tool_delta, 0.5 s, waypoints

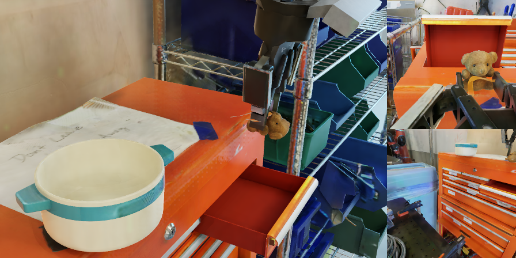R 96 263 603, -11 99 6, -48 0 -88, 43. Camera 619, 0 43 90, 100 0 0

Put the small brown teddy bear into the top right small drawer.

R506499583500498502460
